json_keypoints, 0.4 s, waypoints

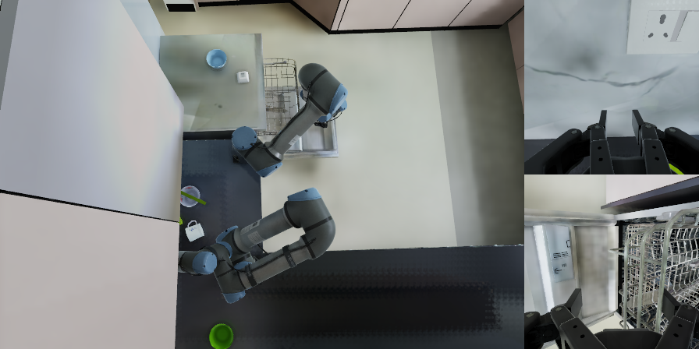R -352 -578 572, 58 -2 -81, 81 3 58, 88. L 374 222 1161, 85 -2 -52, -2 -100 2, 32. Camera -76 141 2418, 0 -20 -98, -100 2 0
{"right": {"points": [-421.7, -574.9, 669.3, -395.2, -579.0, 540.5, -307.9, -576.1, 603.4]}, "left": {"points": [271.8, 225.2, 1223.5, 373.5, 196.3, 1161.1, 374.4, 248.3, 1160.2]}}

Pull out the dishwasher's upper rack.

{"right": {"points": [-448.7, -575.3, 664.6, -418.0, -579.6, 536.9, -332.8, -577.3, 602.6]}, "left": {"points": [271.8, 225.2, 1223.6, 373.5, 196.2, 1161.1, 374.4, 248.5, 1160.3]}}
